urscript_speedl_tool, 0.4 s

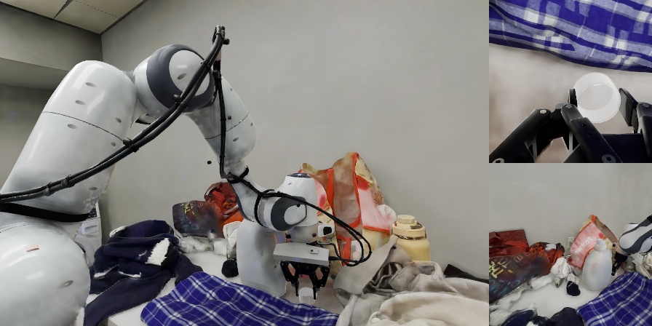R 153 407 714, 2 100 9, -91 -1 41, 46. Camera 445, 0 3 100, 100 6 0

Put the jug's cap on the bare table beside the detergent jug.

speedl(in_tool([0.002, -0.001, 0.025, 0.00, 0.00, 0.00]), a=5)
rq_move(238)
